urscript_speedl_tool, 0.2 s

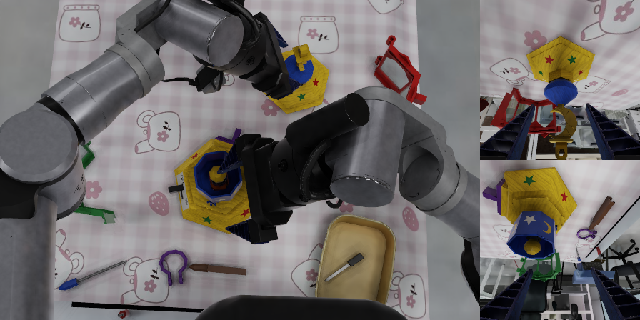R -18 805 115, -50 86 -7, 15 0 -99, 84. L 84 876 356, 48 87 14, -28 1 96, 73. Camera 968, 0 98 21, 100 0 0

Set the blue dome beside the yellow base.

speedl(in_tool([0.001, -0.001, -0.002, 0.00, 0.00, 0.00]), a=5) # right
rq_move(46) # right
speedl(in_tool([0.004, 0.004, 0.047, 0.00, 0.00, 0.00]), a=5) # left
rq_move(71) # left
